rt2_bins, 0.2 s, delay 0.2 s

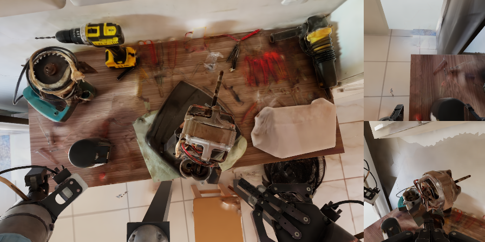R 308 62 415, 59 71 -38, 72 -68 -16, 0. L 266 504 271, 7 44 -90, 99 6 10, 87. Camera 389 170 745, 10 -1 -99, -3 -100 0

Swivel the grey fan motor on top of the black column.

0 128 128 128 128 128 128 254 128 128 128 128 128 128 0
